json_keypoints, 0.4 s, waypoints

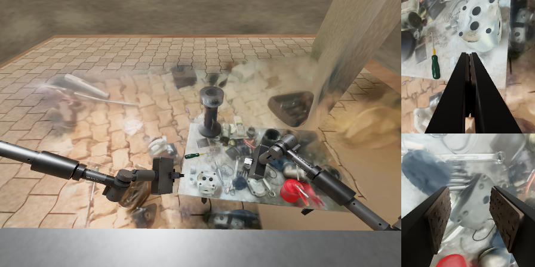R 543 -261 146, 35 3 -94, 89 -31 32, 36. L 464 106 193, 39 -53 -75, -89 -1 -46, 0. Base. Camera 85 2 920, 67 1 -74, 1 -100 0
{"right": {"points": [500.6, -265.3, 258.8, 517.4, -252.4, 137.4, 567.6, -270.0, 155.5]}, "left": {"points": [417.3, 169.4, 282.7, 455.6, 105.6, 188.0, 473.3, 105.8, 197.1]}, "base": [0.0, 0.0, 0.000]}

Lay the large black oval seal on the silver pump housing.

{"right": {"points": [512.1, -280.3, 260.6, 519.0, -269.3, 137.1, 576.6, -292.0, 155.1]}, "left": {"points": [408.5, 171.2, 297.0, 443.8, 106.2, 201.9, 461.8, 106.6, 210.4]}}
